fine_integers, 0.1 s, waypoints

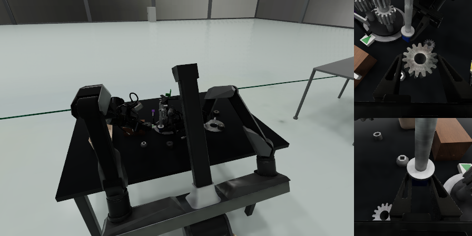R 321 82 80, 25 92 -30, 96 -26 2, 22. L 269 170 157, 26 -80 -53, -94 -34 5, 51. Camera -512 246 680, 81 -25 -53, -29 -96 0
32092,8238,8008,-16472,-12761,-12258,2204,26928,16974,15661,19229,-13155,10231,5095

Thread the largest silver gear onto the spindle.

32089,8245,8027,-16498,-12728,-12257,0,31581,15774,25235,19864,-12407,11289,4032
